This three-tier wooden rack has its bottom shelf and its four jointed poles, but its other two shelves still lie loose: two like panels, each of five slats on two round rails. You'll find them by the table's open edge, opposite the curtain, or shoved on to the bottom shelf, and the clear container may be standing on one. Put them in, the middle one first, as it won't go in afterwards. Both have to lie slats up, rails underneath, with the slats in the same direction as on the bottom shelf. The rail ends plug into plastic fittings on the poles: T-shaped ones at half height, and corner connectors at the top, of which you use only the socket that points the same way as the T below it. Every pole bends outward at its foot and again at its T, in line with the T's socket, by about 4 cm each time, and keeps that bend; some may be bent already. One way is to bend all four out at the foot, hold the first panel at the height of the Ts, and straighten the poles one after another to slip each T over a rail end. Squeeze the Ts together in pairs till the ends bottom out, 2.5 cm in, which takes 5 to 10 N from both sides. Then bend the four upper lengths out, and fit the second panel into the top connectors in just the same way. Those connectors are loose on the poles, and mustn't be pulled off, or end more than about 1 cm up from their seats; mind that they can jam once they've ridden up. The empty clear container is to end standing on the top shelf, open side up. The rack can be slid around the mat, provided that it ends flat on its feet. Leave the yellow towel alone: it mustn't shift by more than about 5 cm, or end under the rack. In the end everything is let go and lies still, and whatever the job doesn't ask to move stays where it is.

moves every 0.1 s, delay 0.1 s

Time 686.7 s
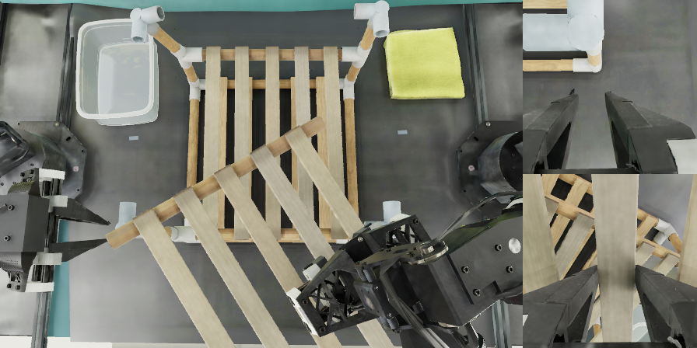C579 R516627250480598502415484450023 L442645259565576499498501400018

R482495531497513502490
R485495524497511502490
R484496528497512502490
R484497531497512501490
R486498528497511501490
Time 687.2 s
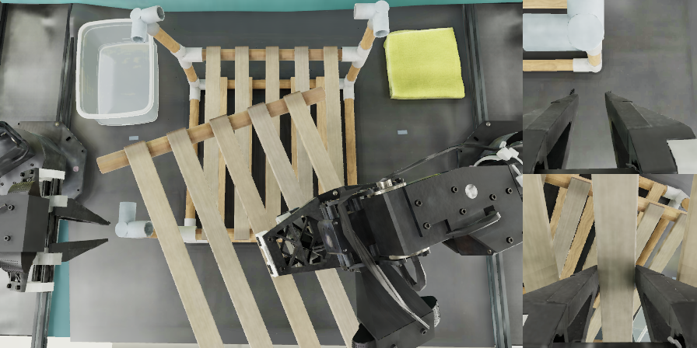C579 R510628260480598502408482465023 L442645259565576499498501400018

R486498533497512501490
R487499536497513501490
R487499536497512501490
R489499540497513501490
R491500541496512501490
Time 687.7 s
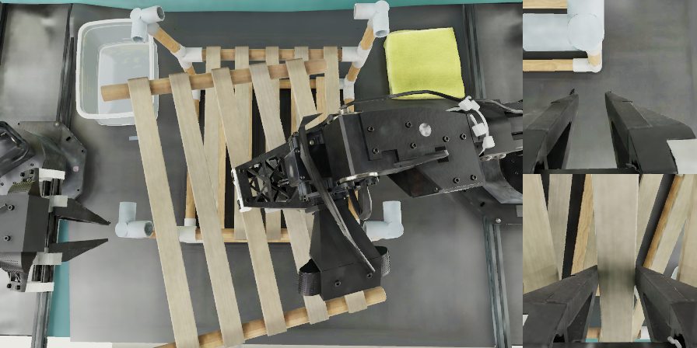C579 R505629273482598502403483480023 L442645259565576499498501400018

R493499540497512501490
R496499537497510501490
R499499532498508501490
R501498527498506501490
R501498518499503501490
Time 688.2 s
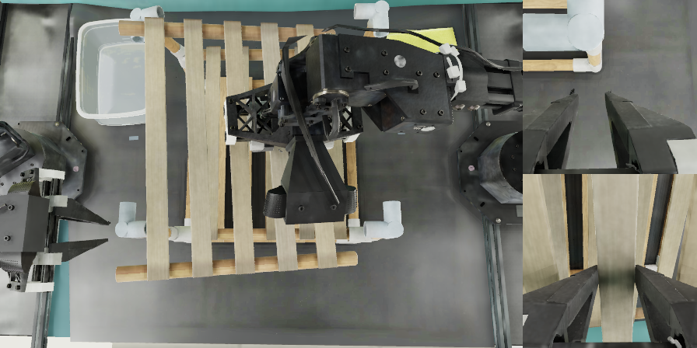C579 R502631290483599501402483497023 L442645259565576499498501400018

R503498515499502500490
R504499513
R505499513499502499490
R505499513
R505499511499502500490
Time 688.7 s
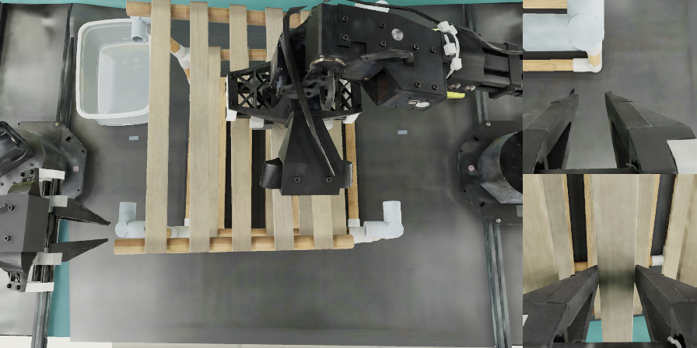C579 R503631294484599500401484499023 L442645259565576499498501400018

R504498509
R504497508
R504497508500501501490
R504496509
R504495507
